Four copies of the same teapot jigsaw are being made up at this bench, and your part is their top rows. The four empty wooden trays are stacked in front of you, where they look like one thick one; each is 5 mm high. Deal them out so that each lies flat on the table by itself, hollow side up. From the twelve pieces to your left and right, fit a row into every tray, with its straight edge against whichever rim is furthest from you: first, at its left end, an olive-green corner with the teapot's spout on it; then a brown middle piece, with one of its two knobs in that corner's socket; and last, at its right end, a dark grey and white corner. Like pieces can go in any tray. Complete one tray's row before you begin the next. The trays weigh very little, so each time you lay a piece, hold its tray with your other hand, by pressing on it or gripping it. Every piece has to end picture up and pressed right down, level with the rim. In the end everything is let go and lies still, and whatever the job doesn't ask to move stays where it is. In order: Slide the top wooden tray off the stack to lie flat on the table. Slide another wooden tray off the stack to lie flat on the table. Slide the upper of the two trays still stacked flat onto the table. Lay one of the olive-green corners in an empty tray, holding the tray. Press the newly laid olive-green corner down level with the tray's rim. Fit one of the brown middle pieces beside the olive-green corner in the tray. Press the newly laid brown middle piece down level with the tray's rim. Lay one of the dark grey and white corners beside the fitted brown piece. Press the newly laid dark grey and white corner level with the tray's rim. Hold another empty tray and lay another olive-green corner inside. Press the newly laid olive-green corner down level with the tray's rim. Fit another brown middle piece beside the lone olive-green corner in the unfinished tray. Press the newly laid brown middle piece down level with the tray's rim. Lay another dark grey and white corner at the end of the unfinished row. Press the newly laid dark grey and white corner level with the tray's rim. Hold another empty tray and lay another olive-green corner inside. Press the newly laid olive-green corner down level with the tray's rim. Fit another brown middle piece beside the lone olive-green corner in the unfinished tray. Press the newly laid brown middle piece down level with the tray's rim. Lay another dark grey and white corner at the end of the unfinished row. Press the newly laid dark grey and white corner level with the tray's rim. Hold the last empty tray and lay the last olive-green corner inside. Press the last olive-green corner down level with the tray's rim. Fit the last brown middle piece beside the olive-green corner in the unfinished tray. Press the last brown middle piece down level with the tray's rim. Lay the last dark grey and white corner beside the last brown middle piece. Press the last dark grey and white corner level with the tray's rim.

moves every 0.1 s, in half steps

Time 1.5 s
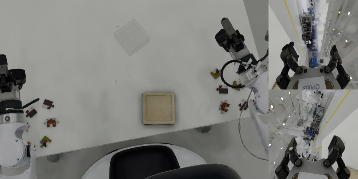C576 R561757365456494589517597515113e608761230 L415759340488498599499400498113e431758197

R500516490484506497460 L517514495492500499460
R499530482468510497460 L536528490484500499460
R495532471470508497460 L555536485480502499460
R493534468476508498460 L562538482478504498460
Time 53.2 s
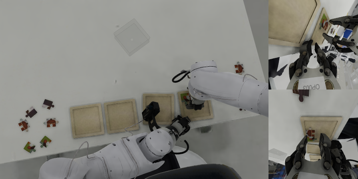C576 R553842327500600502511502401041e601729289 L546843310553571548551429548006e454750254

R498486510
R499492506
R500496502
hold
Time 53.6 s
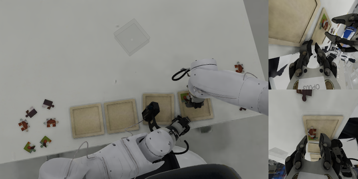C576 R552841328500600502511502401041e602728289 L546843310553571548551429548006e454750254

hold
R506490503500516500500
R510480504500532500500
R517478505500536500500
R522480504500536500500
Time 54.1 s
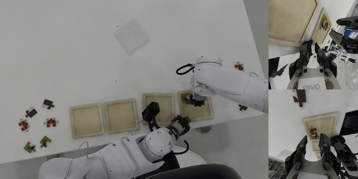C576 R555837329501600502489502401041e604728289 L546843310553571548551429548006e454750254

R524490504500538500500
R522498502500536502500
R524500502498536500500
R526500502498538500500
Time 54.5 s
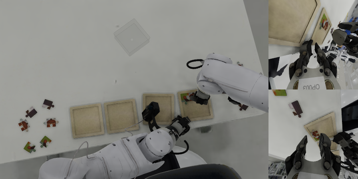C576 R559836330501600502463502407041e608728287 L546843310553571548551429548006e454750254

R523500506500538500500e517514483
R528502505500536500500e517516481
R524504502500538502500
R528502503498538500500
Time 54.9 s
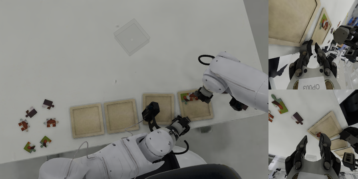C576 R563836331501600501439502421041e611730284 L546843310553571548551429548006e454750254

R528500503498536500500
R526500504500538500500
R526502504500538500500e512520478
R526502504500536500500e510526475
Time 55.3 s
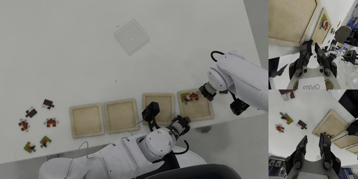C576 R567836332502600502422502437041e612732282 L546843310553571548551429548006e454750254

R526504502498538500500
R526502502498538500500
R524504504500538500500
R526510504500538500500e502526476
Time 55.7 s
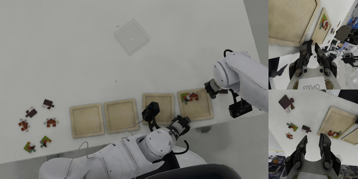C576 R571836333502600501408502462041e614735279 L546843310553571548551429548006e454750254

R526514502500538500500e498532473
R521518497498536502500
R511512498498520502500
R508510501500520502500
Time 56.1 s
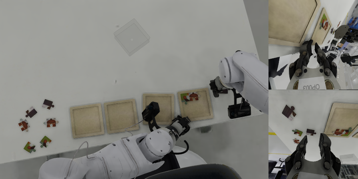C576 R576839334502600500401502483041e613739275 L546843310553571548551429548006e454750254

R510510504500526500500e491524482
R510510502500522500500e491526480
R503514496499520504500
R507514497500520502500
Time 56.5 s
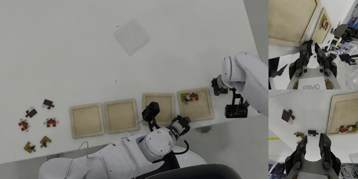C576 R578840335501600500400501499041e612743273 L546843310553571548551429548006e454750254

R506512499500516500500
R500510498
R498510498
R498506498e491512492
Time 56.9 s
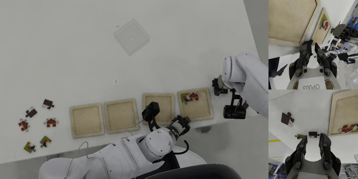C576 R579842335502600501400502506041e611744272 L546843310553571548551429548006e454750254

Re493510493
R496502497
hold
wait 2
R496502501
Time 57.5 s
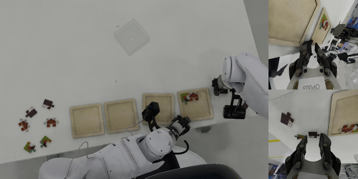C576 R578843335502600500400502506041e610745271 L546843310553571548551429548006e454750254

R495504503
R497506506
R499506504
R500506502
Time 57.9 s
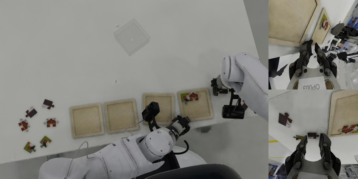C576 R578844335501600500400501506041e609745272 L546843310553571548551429548006e454750254

R500506502
R502504502
R502502500
hold
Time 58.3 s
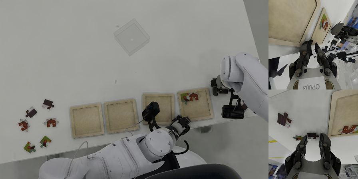C576 R578845335501600500400501506041e608746272 L546843310553571548551429548006e454750254

hold
R500500500500498500495
R500500500500498500495
R502502500500500498495
R502502500500500498495
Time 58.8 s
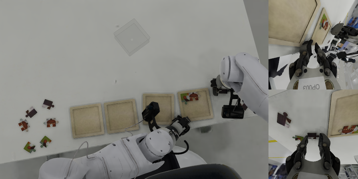C576 R577844335501600500400501506036e608746272 L546843310553571548551429548006e454750254

R502500500500500500495
R504500501500500500495
R502502500500500500495
R502502500500500500495
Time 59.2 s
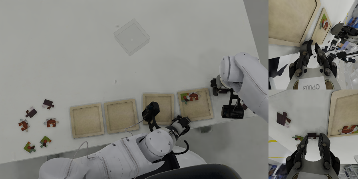C576 R577844335501600500400501506035e608745272 L546843310553571548551429548006e454750254

R504492501500500500508
R502484500
R498478500500484500500
R492476499500468500500
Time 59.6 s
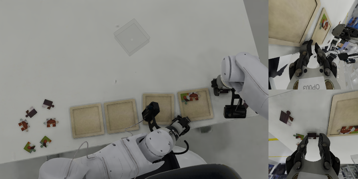C576 R578843335501600500400501501035e610745272 L546843310553571548551429548006e454750254

R490482498500464500500
R486490498500464500500
R485494495500464500500
R485496495500462500500
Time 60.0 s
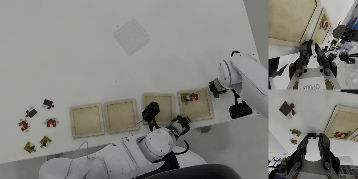C576 R575841334502600500404502471035e611743273 L546843310553571548551429548006e454750254

R485496495500462500500
R485496495500464500500
R485496495500464500500
R484496497500464500500
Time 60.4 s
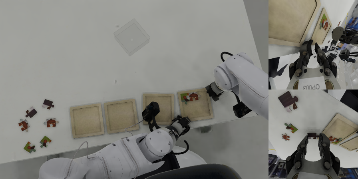C576 R573841332502600500416502446035e611742274 L546843310553571548551429548006e454750254

R484496497500462500500
R484496497500462500500e498502500
R482496497500464500500e496504499
R479498492500466502500
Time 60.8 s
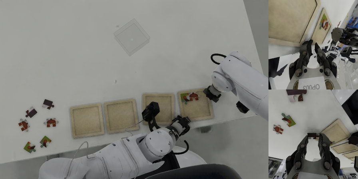C576 R571840332502600501431502427035e611741274 L546843310553571548551429548006e454750254

R479498492500464502500
R482496497500462500500
R484496499502462500500
R480496497502464500500
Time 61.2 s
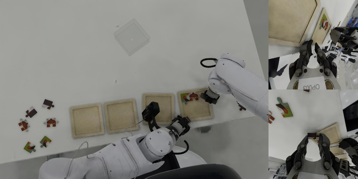C576 R567841330501600501457502410035e611741276 L546843310553571548551429548006e454750254

R483496495500464500500
R482496497500462500500
R482496497500462500500
R478496496500464502500
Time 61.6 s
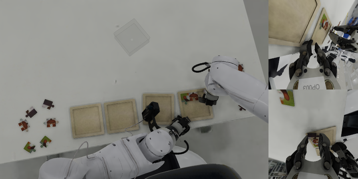C576 R565841329501600501483501401035e610739277 L546843310553571548551429548006e454750254

R480496497500464502500
R482496497502462500500
R486500500502470500500
R488502498500476500500
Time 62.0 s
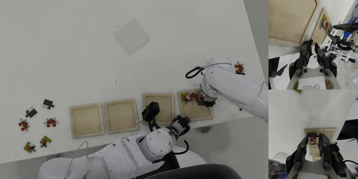C576 R563841329500600502507502400035e609738278 L546843310553571548551429548006e454750254

R494506501500488500500
R496508501
R498508502
R496506499
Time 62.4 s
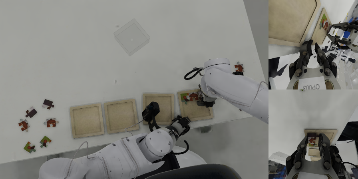C576 R562843329500600502510502401035e608739279 L546843310553571548551429548006e454750254

R498504500
hold
hold
R496498499
R496498499
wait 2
R496498497
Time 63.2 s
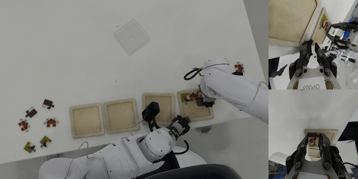C576 R562843329500600502510502401035e608739279 L546843310553571548551429548006e454750254

R494496497500502500500
R498498500
R500502500
hold
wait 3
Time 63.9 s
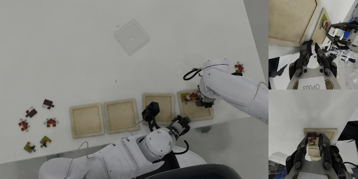C576 R562843329500600502510502400035e608739279 L546843310553571548551429548006e454750254

R500502500500500500514
R500502500500500500507 L500504502
L500504502
L498502500
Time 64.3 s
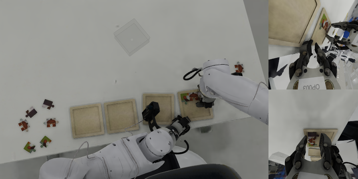C576 R561843329500600502510502400043e608739279 L546843310553570548551429548006e454750254

R500494502
R500486502
R500488486
R503492470500496500500
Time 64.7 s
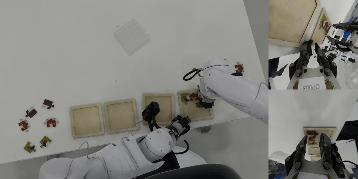C576 R561841327500600502510502401043e609739278 L546843310553570548551429548006e454750254

R503502472
R504508488
R502510498
R502510500e496494510
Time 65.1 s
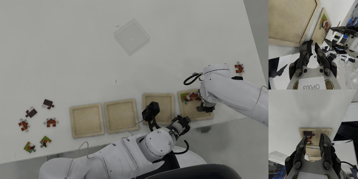C576 R562843325500600502511502401043e611739277 L546843310553570548551429548006e454750254

R500508500e496492510
R500504502
R499504506
R499504508
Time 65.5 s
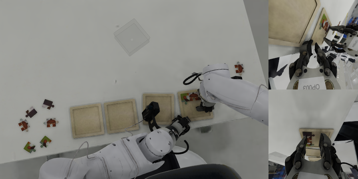C576 R561843325500600502511502401042e610738279 L546843310553570548551429548006e454750254

R497502506
R497500504
R496502501
R494502501
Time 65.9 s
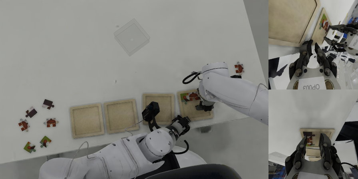C576 R561844326501600502511502401041e609738279 L546843310553570548551429548006e454750254

R500502502
R504502501
R508502501
R514502502
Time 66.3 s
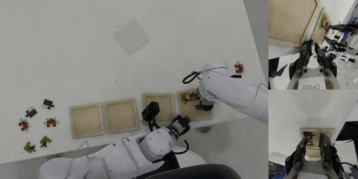C576 R561844326500600501512501401041e609738279 L546843310553570548551429548006e454750254

R513498508
R514496512e500486512
R511488518e500484514
R509484520 L500500500
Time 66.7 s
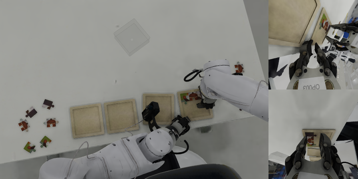C576 R562842328500600501512501401041e609736281 L546843310553570548551429548006e454750254

R504484515
R503490509 L502498502
R503496505 L503494505
L505488507
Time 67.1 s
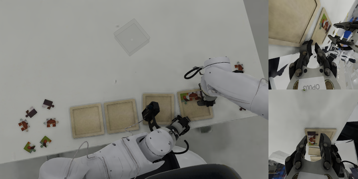C576 R562841329500600502512502401041e609736281 L546843310552571547552430549006e454750254

L507484507
L509482510
L509482510
Re501490506 L511484510
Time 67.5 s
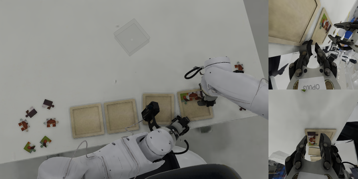C576 R562841329500600502511501401041e609735281 L545842309551572547553431549007e453750254

Re501490506 L511486510
L511486510
L511486510
L511486510
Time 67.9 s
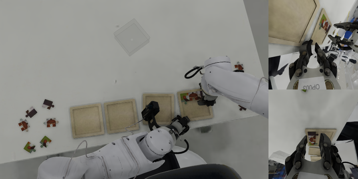C576 R563841330500600502511502401041e609734282 L545842310552572547552430549007e453750254

L509488508
L506492503
L504496501
L502498500
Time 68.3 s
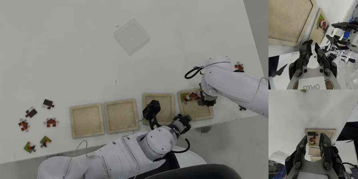C576 R563841329500600502511502401042e609734282 L546841311552571547552429549007e453749255

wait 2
R508490503500484500500 L482490499
R517482505500468500500 L462482498500504500500
R531478511500466500500 L438484498500506502500
R536480512500470500500 L426488496500506502500
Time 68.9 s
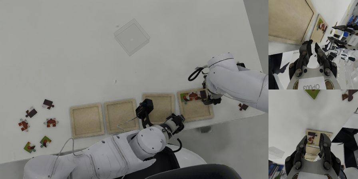C576 R567838331499600501532501405041e612731283 L539837310554571546553429547007e444747255

R533484512502476498500 L436494493
R531490509502476498500e510466514 L434500495500504502500
R531496509500472500500e507462517 L431502490500508500500
R536494514500474498500 L432506495500506502500
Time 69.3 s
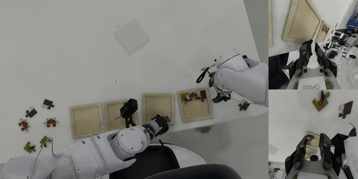C576 R572836333499600501549502413042e614725285 L526837309556571544555429545007e433743254

R540496513500472498500 L434510495500504502500e457492481
R544500513500466498500 L433512491500506500500e457492479
R533500510501480496500 L450514494
R533504512500480498500e493474517 L463514494500502502500
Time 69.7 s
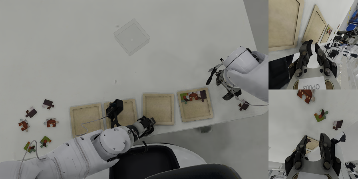C576 R579836335499600501563501422041e615722286 L516838308557571542556429543007e427742252

R538512512500466500500e487472520 L466514494
R556512517503460494500 L468518497
R546512514501466496500 L486516498
R529508509500478498500 L497510495
